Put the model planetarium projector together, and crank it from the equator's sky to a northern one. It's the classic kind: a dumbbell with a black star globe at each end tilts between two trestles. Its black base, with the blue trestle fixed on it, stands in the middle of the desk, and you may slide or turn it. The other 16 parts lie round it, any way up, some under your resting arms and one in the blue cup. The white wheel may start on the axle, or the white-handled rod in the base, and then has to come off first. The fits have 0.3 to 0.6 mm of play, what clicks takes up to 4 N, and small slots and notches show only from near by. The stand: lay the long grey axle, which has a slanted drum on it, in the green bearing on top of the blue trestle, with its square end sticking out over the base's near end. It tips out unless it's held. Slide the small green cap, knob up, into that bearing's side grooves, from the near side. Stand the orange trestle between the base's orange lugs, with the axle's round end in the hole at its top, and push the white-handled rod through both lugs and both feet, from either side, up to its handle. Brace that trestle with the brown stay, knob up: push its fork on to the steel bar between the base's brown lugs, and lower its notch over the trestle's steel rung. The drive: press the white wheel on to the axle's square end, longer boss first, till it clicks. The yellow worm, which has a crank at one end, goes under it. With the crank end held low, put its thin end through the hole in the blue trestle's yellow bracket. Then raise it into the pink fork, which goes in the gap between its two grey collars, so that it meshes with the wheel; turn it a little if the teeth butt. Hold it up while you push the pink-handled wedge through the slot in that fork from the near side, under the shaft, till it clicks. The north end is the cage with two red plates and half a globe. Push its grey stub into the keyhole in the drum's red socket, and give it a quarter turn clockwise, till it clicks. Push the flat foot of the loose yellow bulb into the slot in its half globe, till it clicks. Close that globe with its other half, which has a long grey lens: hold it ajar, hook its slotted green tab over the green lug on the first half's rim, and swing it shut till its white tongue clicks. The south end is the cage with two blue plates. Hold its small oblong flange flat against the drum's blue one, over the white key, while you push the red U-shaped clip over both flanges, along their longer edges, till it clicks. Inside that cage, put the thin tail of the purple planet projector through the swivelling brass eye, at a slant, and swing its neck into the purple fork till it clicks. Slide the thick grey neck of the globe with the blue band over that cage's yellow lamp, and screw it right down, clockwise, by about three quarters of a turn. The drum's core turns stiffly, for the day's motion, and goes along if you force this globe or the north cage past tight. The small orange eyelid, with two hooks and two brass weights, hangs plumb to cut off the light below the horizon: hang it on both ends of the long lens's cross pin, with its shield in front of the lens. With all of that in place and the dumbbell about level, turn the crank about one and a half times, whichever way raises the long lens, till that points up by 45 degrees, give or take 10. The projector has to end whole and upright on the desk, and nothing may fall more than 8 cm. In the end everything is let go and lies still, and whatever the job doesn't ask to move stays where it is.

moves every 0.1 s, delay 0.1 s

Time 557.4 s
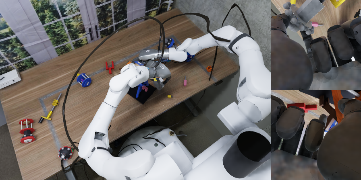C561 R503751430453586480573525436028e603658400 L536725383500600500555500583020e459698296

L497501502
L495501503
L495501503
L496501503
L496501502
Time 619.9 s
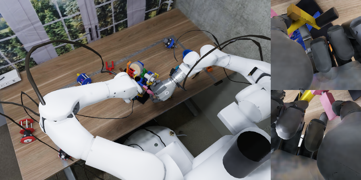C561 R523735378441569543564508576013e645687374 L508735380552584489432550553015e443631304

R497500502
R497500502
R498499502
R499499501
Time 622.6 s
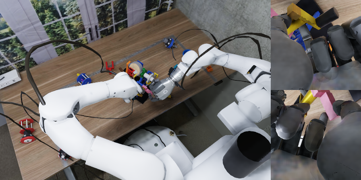C561 R521735379441568543564508576021e643686375 L507734381552585490431549554023e443631304

L497504497
L497506495
L497506495
L497506495
L497505495
L497505495
L497505496
L497505496
L497505496
L497505496
L497505496
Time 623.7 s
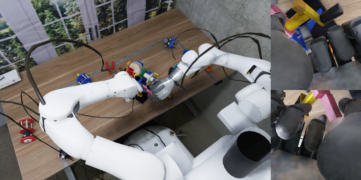C561 R521735379441568543564508576029e643686375 L508733382552585490432549554032e443631304

L498504497
L499502498
hold
hold
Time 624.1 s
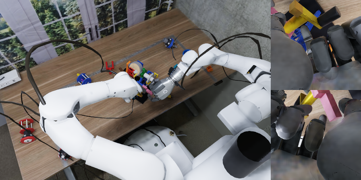C561 R521735379441568543564508576029e644685376 L507734381552585489431549553032e443631304

hold
R503495499 L496495502
R505490499 L492490505
R507480500 L483483510
R509474501501500501500 L477478511502498500500
R506469505504501502500 L469480509503495501509
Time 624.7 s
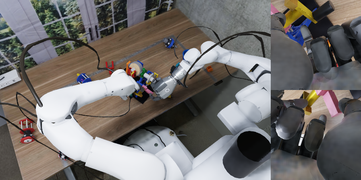C561 R524730379441569542564509576029e645683376 L503731382553584489431550553032e442629301

R502468509505501503500 L465485505503494502509
R501468509505500503500 L465490501502494502500
R498469513506500503500 L465492499501493502510
R495469516508501504500 L464493498502493502510
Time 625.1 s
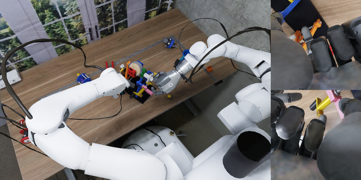C561 R525718382439565546565506576029e648677376 L490725384551586496426547549042e439627293

R495471517508501505500 L464493498502493502505e493505478
R494475518509501505500 L464493497502492502506
R493478521510501505500 L466492499502493502506
R493480521510501505500 L466492500503493502500
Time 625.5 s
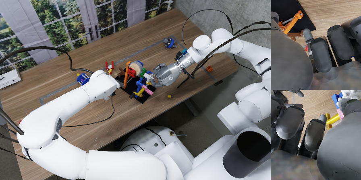C561 R523709389437555554565501576029e648674377 L475723383549587503420543542052e437628285

R496487512506500504500 L479495500502496501500
R496495509505500503500e500509496 L481497499501496501500
R496500510506501503500e499513496 L481496499501496501500
R496500510505501503500 L479496500501496501500
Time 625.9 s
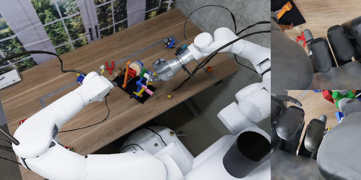C561 R522705395435547560566497575029e649674376 L466721383547588508417541537053e436628280

R497499507504500503500 L483496500501497501500
R497498506503500503500 L486497500501497501500
R498501504502500502500e499510497 L489497500
R498502504502500501500e497511497 L490497500501498501500
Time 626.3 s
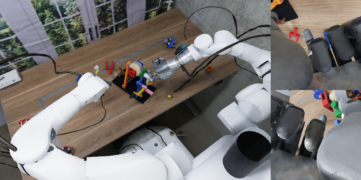C561 R521705399434541563567495574029e649677375 L460720382546588511415540534053e435628277

R498503503502500501500 L491498500
R498503502 L491498500501498500500
R498504501502500501500 L491498501
R498503502 L493498501
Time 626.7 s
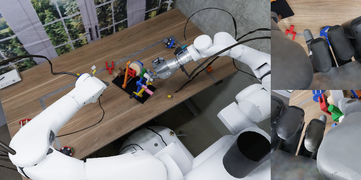C561 R520706401434539564567493574030e649679374 L457720382545588512414539533053e435629276

R499502500 L496498501
Re499505498 L498498501
Re499505498 L499498501
L500498502
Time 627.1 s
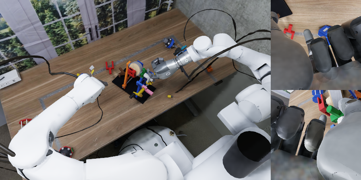C561 R520707401434538564567493574030e649680374 L455720382545588513414539532053e435629275

R499498499 L500499502
L500499501
L500498501
hold
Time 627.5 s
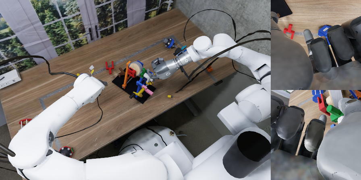C561 R520707401434538564567493574030e649681373 L455720382545588513414539532053e435629275

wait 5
L501500502e500501502
L501500505501500500500e500503503
L502501509e499507505
L502501513503500500500e498511506
L502501516504500500500e498515505
L503503518504500499500e498519506
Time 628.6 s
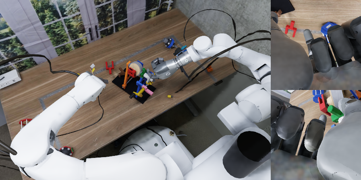C561 R520707401433538564567493574030e649681374 L456719386545588515414538534053e434632277

L502503521505500498500e498523506
L500504522506499498500e498526505
L499504522506498497500e498529504
L495505522506497497500e499532503
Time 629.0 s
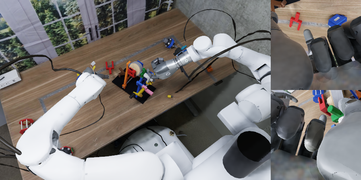C561 R520707401433538564567493574030e649681374 L457720395546586522414537536053e434641279

L491506520506496497500e500535501
L487508517506495497500e501537498
L481509514506493497500e503538495
L474511509506491497500e504538492
